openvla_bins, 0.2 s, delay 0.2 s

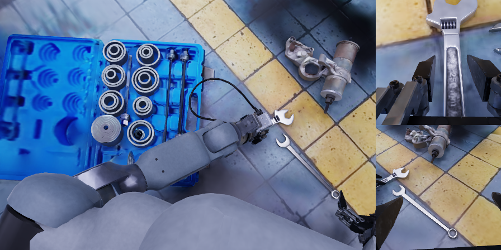R 448 177 951, 12 -65 75, 99 12 -5, 101. L 252 2 1211, 57 -12 81, 47 86 -19, 36. Camera 1203, 0 -22 -98

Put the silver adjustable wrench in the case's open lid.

128 128 128 128 128 128 255 128 128 128 128 128 127 0
